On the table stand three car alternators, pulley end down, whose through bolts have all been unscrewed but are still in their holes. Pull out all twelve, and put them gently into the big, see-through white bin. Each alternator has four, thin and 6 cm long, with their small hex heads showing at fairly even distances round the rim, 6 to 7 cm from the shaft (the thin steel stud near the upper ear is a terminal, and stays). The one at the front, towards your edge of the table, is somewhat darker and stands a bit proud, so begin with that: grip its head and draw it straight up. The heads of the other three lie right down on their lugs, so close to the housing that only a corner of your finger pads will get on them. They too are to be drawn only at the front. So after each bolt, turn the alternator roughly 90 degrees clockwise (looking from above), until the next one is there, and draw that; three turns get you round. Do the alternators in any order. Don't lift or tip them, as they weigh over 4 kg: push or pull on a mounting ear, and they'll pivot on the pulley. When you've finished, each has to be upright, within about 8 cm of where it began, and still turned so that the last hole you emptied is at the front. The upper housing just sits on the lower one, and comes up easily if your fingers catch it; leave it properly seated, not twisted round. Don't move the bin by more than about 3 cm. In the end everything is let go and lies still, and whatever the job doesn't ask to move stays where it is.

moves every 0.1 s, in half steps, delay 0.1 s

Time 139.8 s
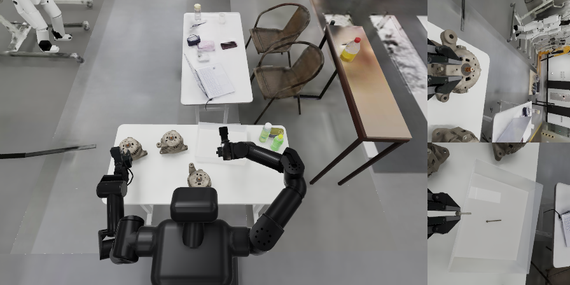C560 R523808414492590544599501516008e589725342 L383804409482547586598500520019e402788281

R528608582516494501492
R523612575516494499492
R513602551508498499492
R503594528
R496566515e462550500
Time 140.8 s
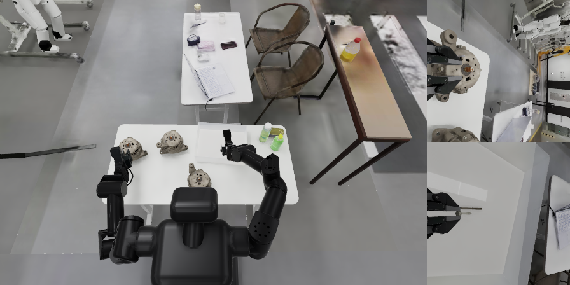C560 R529840435489583554598500520008e573745345 L383804409482547586598500520019e402788281

hold
R500498500502500502514
R500500500502500502511
R502498500500500500508
R500494500
R501466494
R502440488
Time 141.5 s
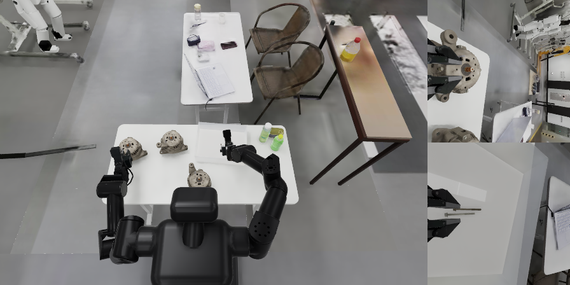C560 R528838434489583555598500520018e575743345 L383804409482547586598500520019e402788281

R473428474500498500500
R442432457498496500500
R411440440496492501481
R402446435496492501481
R393450431496492501490e488510502
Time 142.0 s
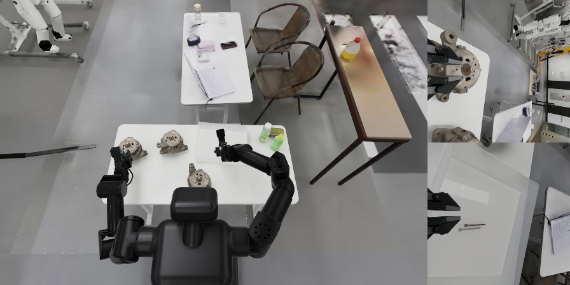C560 R517824424489584553598499522005e580738345 L383804409482547586598500520019e402788281

R391450429496492501500e481516505
R388454426494492503500
R390454425496492501500
R390454427496492501500
R388454426496490501500
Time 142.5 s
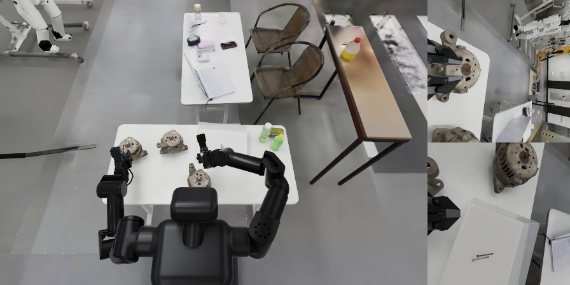C560 R491812406487586549596499527000e573740347 L383804409482547586598500520019e402788281

R393470431496490501500
R398484434496490501500e435524509
R429508451496494501500e450528502
R454526467
R484522487
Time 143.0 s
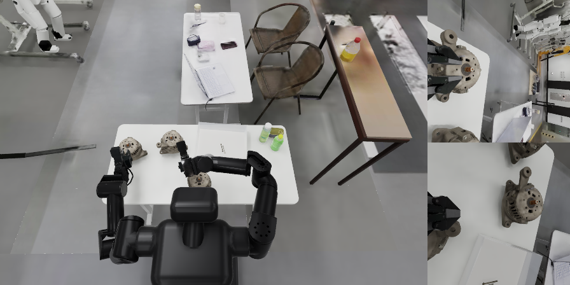C560 R468808391484588545595501532000e560743350 L383804409482547586598500520019e402788281

R495510493
hold
hold
R501526504500498498500
R503552508
R507560505
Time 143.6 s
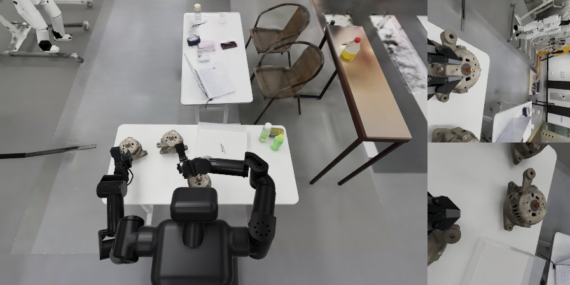C560 R467814391484588545594500533000e558745349 L383804409482547586598500520019e402788281

R511552502
R518530509
R525512514
R538502532496500499500
R544500543493500497500
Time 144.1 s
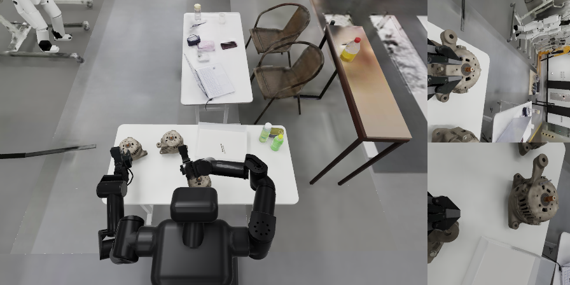C560 R471821393483589542594501535000e560747348 L383804409482547586598500520019e402788281

R561498549493502495500e522486500
R573500547495502495500e532488499
R578502531493502495500
R583502521491500495500
R584502506491500495500
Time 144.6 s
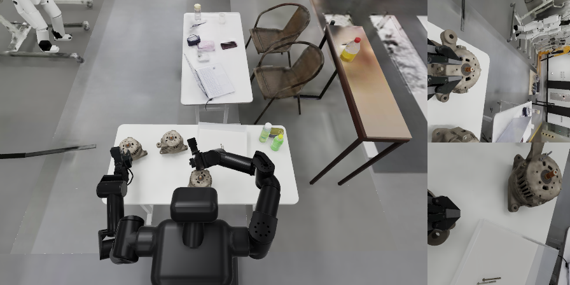C560 R486820401485592536593502536000e567743348 L383804409482547586598500520019e402788281

R585502498493500493500
R577504485491498495500
R569506478491498495500e547502480
R555506478493500495500e537506481
R537506480
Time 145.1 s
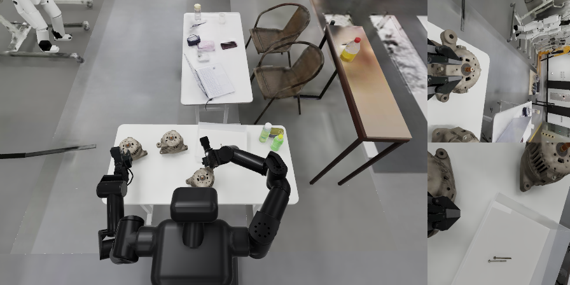C560 R502820399488594531593500537000e577740345 L383804409482547586598500520019e402788281

R517480491
R503454504
R492420491496504499500
R489400473492510499500
R480442430488518498519
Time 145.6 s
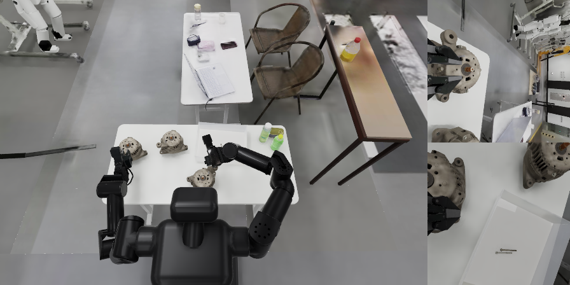C560 R504807394491596525595501533000e581739344 L383804409482547586598500520019e402788281

R474488397485524496519
R467538364479520497515
R466558362479520497500
R469564365481518497500
R468558373483514497500
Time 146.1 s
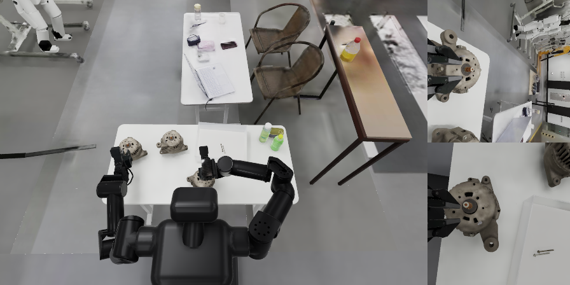C560 R497813366498599513599500511018e581744342 L383804409482547586598500520019e402788281

R480550416488510498500e484516501
R486544454492504499500e486492511
R498520490
R500504498
hold
